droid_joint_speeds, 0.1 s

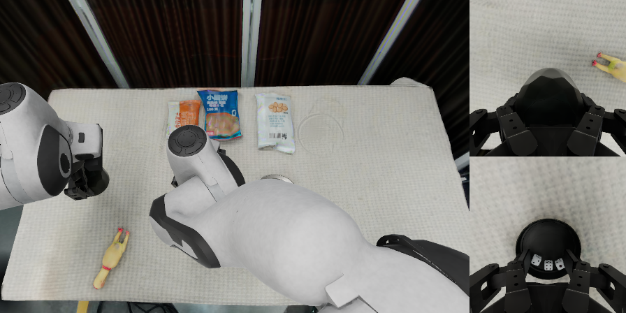R joints 36 34 3 -114 -2 147 6, 464 139 29, -1 0 -100, -16 -99 0, 43. L joints -27 4 44 -142 -5 144 51, 449 395 138, -1 0 -100, -97 -26 1, 68. Camera 216 33 883, 40 3 -92, 11 -99 1

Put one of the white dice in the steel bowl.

[0.00, 0.00, 0.00, 0.01, 0.00, -0.01, 0.00, 0.49, 0.00, 0.00, 0.00, 0.00, 0.00, 0.00, 0.00, 0.38]
